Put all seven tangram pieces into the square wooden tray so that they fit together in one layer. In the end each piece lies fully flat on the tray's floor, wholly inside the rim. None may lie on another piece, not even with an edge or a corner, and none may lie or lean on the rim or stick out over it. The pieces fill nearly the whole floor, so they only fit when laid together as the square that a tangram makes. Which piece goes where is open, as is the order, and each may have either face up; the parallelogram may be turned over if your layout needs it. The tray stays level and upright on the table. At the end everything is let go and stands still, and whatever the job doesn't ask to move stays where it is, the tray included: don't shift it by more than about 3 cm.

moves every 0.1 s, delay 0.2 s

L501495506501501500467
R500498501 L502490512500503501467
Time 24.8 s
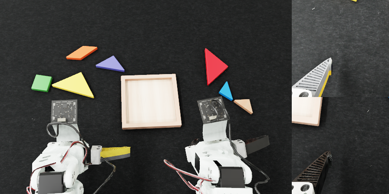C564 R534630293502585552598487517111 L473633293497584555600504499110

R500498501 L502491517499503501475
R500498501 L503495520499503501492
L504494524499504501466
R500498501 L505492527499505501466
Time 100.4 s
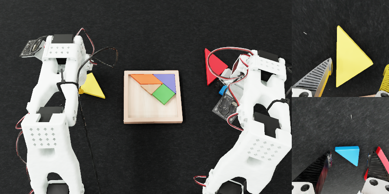C564 R547634317501599512419494558040 L471634322501600500533500595056

R498504502
R501500502501500500500
hold
hold
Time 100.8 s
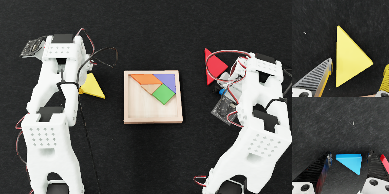C564 R547637317500600509419495558040 L471634322501600500533500595056

hold
hold
R500500501501500500495
R500500500501500500495
R500500500500500500495
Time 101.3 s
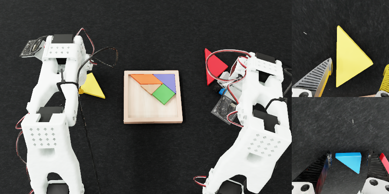C564 R547636317500600510419494558039 L471634322501600500533500595056

R500499500501500500495
R500500500500500500495
R500500500500500500495
R500500500500500500495
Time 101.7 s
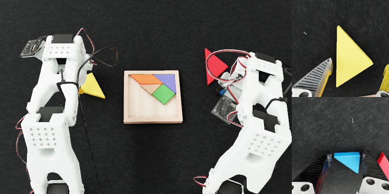C564 R547636317500599510419494558033 L471634322501600500533500595056

R500500499500500500495
R500500499500500500495
R500495500501500500508
R499491500
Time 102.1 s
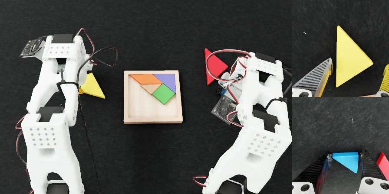C564 R547636317500599510419494558031 L471634322501600500533500595056

R500486499502500499500
R500483499503500499500
R500489500
R499497499
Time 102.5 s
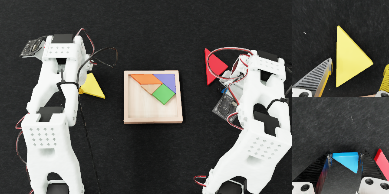C564 R548633317501599512419494558031 L471634322501600500533500595056

hold
hold
hold
hold
hold
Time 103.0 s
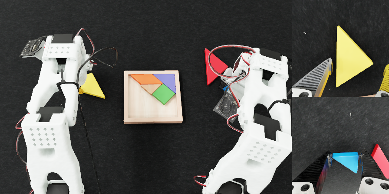C564 R548631318501599513419493558031 L471634322501600500533500595056

hold
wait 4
R486497499500502501500
R471494498500504502500
R454495493499505503500
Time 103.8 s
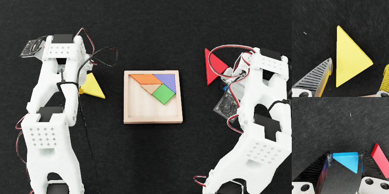C564 R547631317501599513419493559031 L471634322501600500533500595056

R445497488499506504500
R447499483500505503500
R454501481502505503500
R466508487500504502500
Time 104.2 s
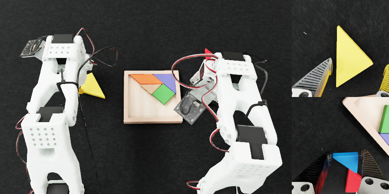C564 R529630313498600510426492566031 L471634322501600500533500595056

R475513494498502501500
R488508499
R496503500
hold
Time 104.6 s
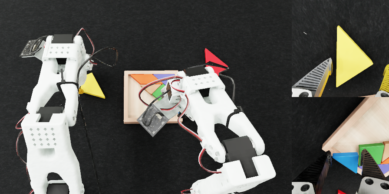C564 R516632308497599510430491570031 L471634322501600500533500595056

hold
hold
hold
hold
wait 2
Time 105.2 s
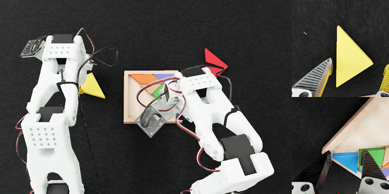C564 R516632308497600509429492570031 L471634322501600500533500595056

R500501501
R499501502
R499503502
R500504501
R500503500
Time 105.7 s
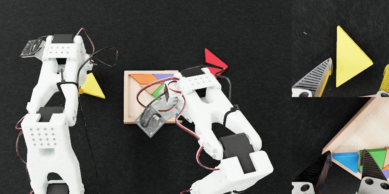C564 R516633308497600508430492571031 L471634322501600500533500595056

R500500500
hold
hold
hold
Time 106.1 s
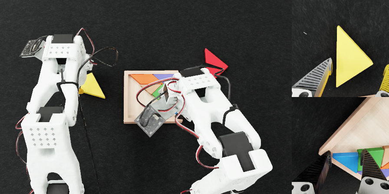C564 R516633309497599510430491570031 L471634322501600500533500595056

hold
R502501501
R504502503501499500500
R504501502
R501500501
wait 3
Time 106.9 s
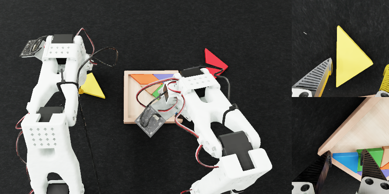C564 R516634309497599510429490570031 L471634322501600500533500595056

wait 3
R502499500
R503498500
R502500500
R501501499
hold
hold
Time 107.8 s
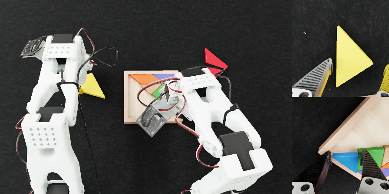C564 R516634309497599510429490569031 L471634322501600500533500595056

hold
hold
R500501499499501500514
R500501499499500500508
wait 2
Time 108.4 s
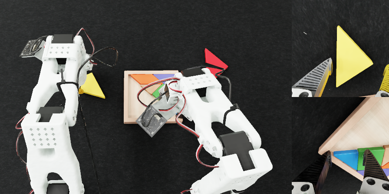C564 R516634309497599510429490569038 L471634322501600500533500595056

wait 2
R500497500
R501494499501500500500
R501488500503500501500
R501483500504501501500
R503488506503512502500
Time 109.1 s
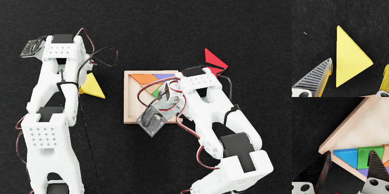C564 R516632309496599512429489569040 L471634322501600500533499595056

R505494513503523503500
R510496521503536505500
R513497524502544507500
R515497524502546508506
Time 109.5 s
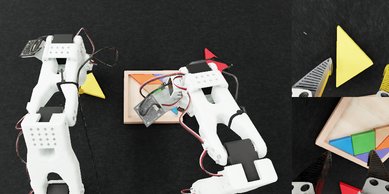C564 R517628313496598517447484583040 L471634322501600500533499595056

R516498523502546508506
R518500523502547509507
R519501522502547509500
R519503521503546510506
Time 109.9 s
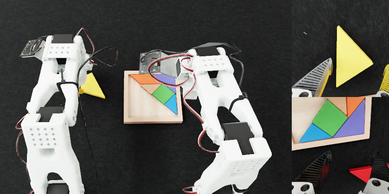C564 R523627324498597522513478597045 L471634322501600500533499595056

R520505520503546510505
R521505519503546511506
R521504518503545511500
R521503516505542511506
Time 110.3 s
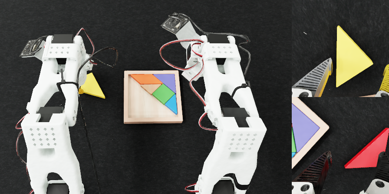C564 R532628333501596527574481565051 L471634322501600500533499595056

R520502514506540510505
R516507508503531508500
R512513502500523506500
R506509499499511503500
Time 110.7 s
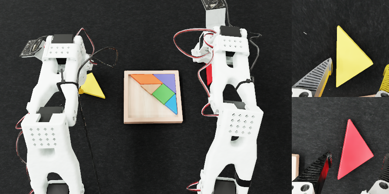C564 R541629340504595531599492511057 L471634322501600500533499595056

R502502500
R500499501
hold
R500498502
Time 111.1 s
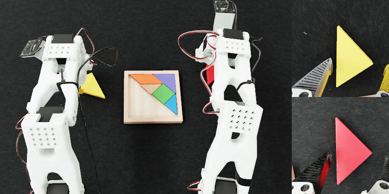C564 R543633339504596528600496497058 L471634322501600500533499595056

R500498502
R500498501
hold
hold
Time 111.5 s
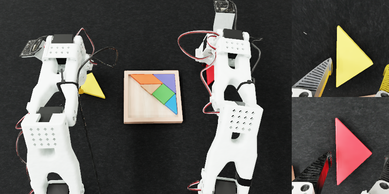C564 R543633339504596529600496497058 L471634322501600500533499595056

R500504500499500500500
R500508500
R500509501
R500511501
R500507500
R500503499
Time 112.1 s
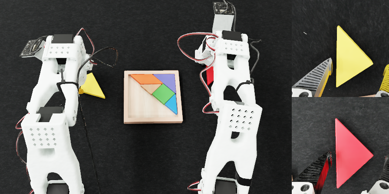C564 R543635340505595529600496497058 L471634322501600500533499595056

hold
hold
hold
hold
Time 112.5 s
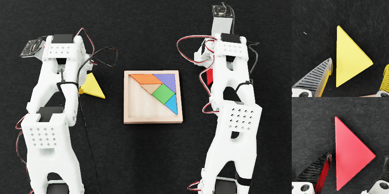C564 R543636339504596529600496497058 L471634322501600500533499595056

R500500501500500500495
R500500501500500500495
R500501500499500500495
R500500500500500500495
R500499500500500500495
R500499500500500500495
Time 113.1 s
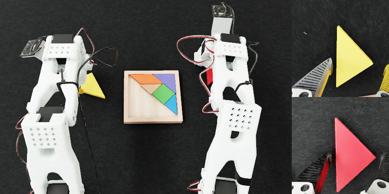C564 R543636340504596529600496497052 L471634322501600500533499595056

R500500500499500500495
R500500500500500500495
R500500499500500500495
R500499500500500500495
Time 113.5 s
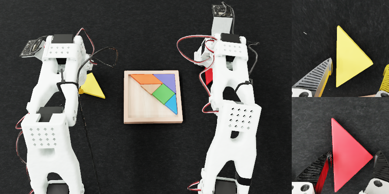C564 R543636340504596529600496497047 L471634322501600500533499595056

R500501499499500500495
R500496499500500500508
R500491499
R499486499501500500500
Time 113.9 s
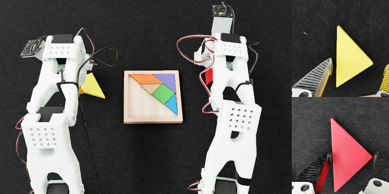C564 R543636339504596529600496497047 L471634322501600500533499595056

R500482499502500500500
R500488500
R500497499
hold
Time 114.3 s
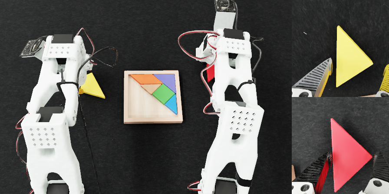C564 R543631339505595531600496497047 L471634322501600500533499595056

hold
hold
hold
hold
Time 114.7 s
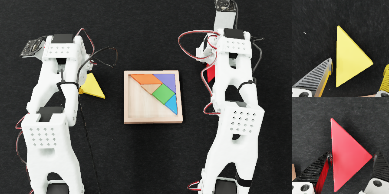C564 R543631339505595530600496497047 L471634322501600500533499595056

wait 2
R494496491501498500500
R489492481501495499500
R484493467501494499500
R481498458500493499500
R482500456502492499500
R486500459504493499500
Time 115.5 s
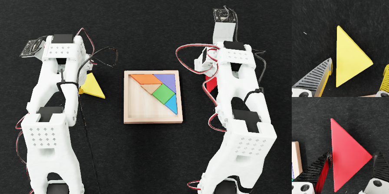C564 R540629329504595530600496500047 L471634322501600500533499595056

R489508477501494499500
R492515494497495500500
R494518500496496500500
R495518500496496500500
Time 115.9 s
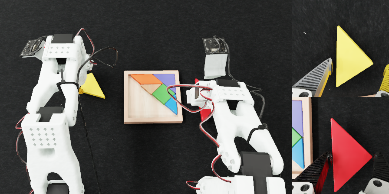C564 R535632316502595532600495507047 L471634322501600500533499595056

R497510501498497500500
R499504500499499500500
hold
R498500502
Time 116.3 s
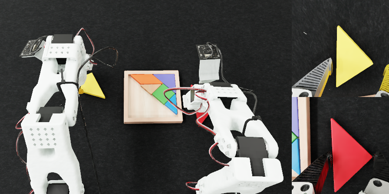C564 R535636316502596528600495509047 L471634322501600500533499595056

R498500502
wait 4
R499500500500500500514
R500500500500500500508
R500497500501500500505
